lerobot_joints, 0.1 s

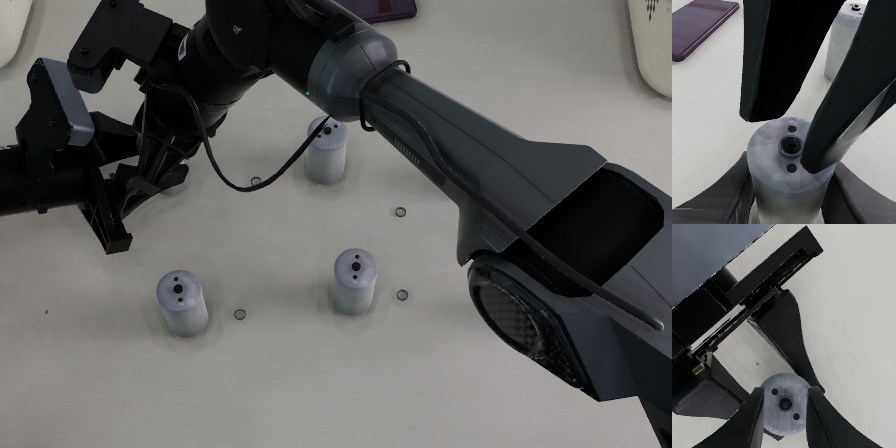R joints 41 139 -123 18 54 -38, 408 123 88, 17 46 -87, 95 -32 1, 24. L joints 1 129 -56 76 -60 -22, 409 127 38, 40 -83 -39, -90 -43 -1, 35. Camera -2 -6 701, 46 -3 -89, -1 -100 3
{"right_j1.pos": 40.7, "right_j2.pos": 139.1, "right_j3.pos": -123.1, "right_j4.pos": 18.2, "right_j5.pos": 53.8, "right_j6.pos": -38.1, "right_grip.pos": 25, "left_j1.pos": 1.2, "left_j2.pos": 129.2, "left_j3.pos": -55.8, "left_j4.pos": 75.9, "left_j5.pos": -59.8, "left_j6.pos": -21.5, "left_grip.pos": 35}

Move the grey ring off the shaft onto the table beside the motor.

{"right_j1.pos": 40.7, "right_j2.pos": 139.7, "right_j3.pos": -121.9, "right_j4.pos": 18.7, "right_j5.pos": 51.8, "right_j6.pos": -38.9, "right_grip.pos": 26, "left_j1.pos": 1.2, "left_j2.pos": 129.2, "left_j3.pos": -55.8, "left_j4.pos": 75.9, "left_j5.pos": -59.8, "left_j6.pos": -21.5, "left_grip.pos": 26}
